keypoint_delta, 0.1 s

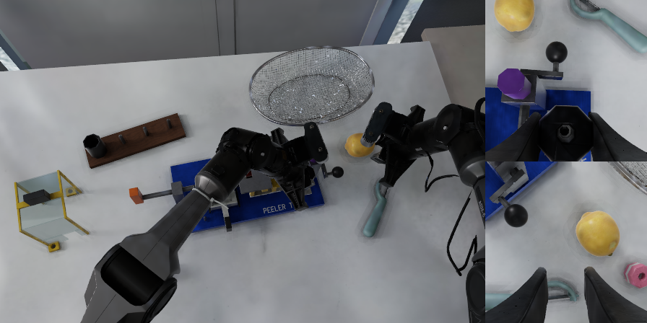R 279 745 354, -23 93 27, 46 -14 88, 28. L 126 766 311, 55 83 14, 24 0 -97, 36. Camera 893, 0 91 41, 100 0 0

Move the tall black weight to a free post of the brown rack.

R500500500502500504498501496 L490462501493499541509499471
